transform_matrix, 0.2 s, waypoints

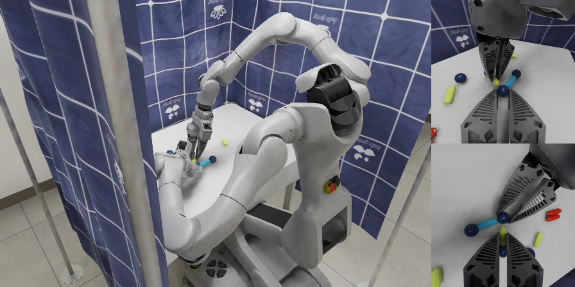R 472 94 34, 11 17 -98, 39 90 20, 16. L 420 127 26, 41 -67 -62, -85 -52 0, 32. Camera -465 763 889, 63 -53 -56, -65 -76 0
right matrix: -0.912 0.395 0.109 0.472 0.408 0.896 0.174 0.094 -0.029 0.203 -0.979 0.034; gripper: 0.016
left matrix: 0.324 -0.852 0.411 0.420 -0.525 -0.523 -0.671 0.127 0.787 0.001 -0.617 0.026; gripper: 0.032

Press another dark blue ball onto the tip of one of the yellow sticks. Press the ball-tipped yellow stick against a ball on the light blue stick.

right matrix: -0.913 0.394 0.109 0.468 0.408 0.897 0.173 0.094 -0.030 0.202 -0.979 0.035; gripper: 0.000
left matrix: 0.324 -0.852 0.412 0.420 -0.525 -0.524 -0.671 0.127 0.787 0.001 -0.617 0.026; gripper: 0.024
